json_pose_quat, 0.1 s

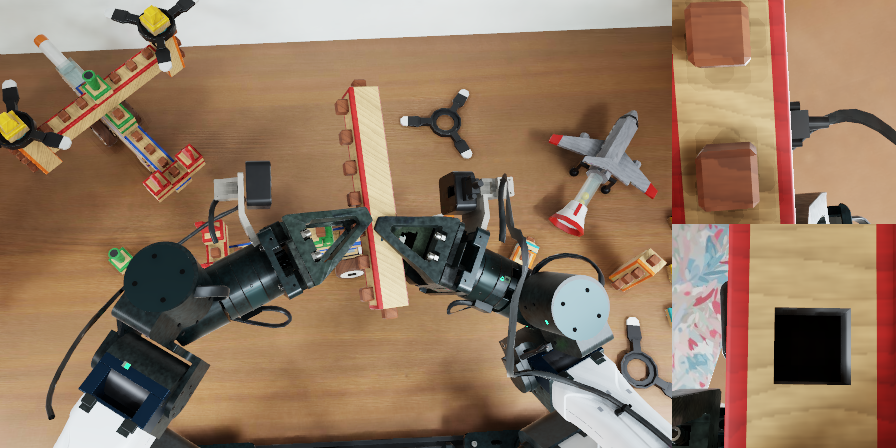R 226 -24 364, 36 88 30, 24 22 -95, 31. L 225 8 387, 44 -90 0, -29 -14 95, 56. Camera 30 27 893, 36 -1 -93, -5 -100 -1
{"right": {"position": [0.226, -0.024, 0.364], "rotation": [0.777, -0.589, 0.074, -0.209], "gripper": 0.031}, "left": {"position": [0.225, 0.008, 0.387], "rotation": [0.653, 0.707, 0.045, 0.267], "gripper": 0.056}}

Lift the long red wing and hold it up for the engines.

{"right": {"position": [0.209, -0.014, 0.361], "rotation": [0.781, -0.599, 0.036, -0.174], "gripper": 0.000}, "left": {"position": [0.236, 0.001, 0.376], "rotation": [0.641, 0.716, 0.065, 0.268], "gripper": 0.057}}
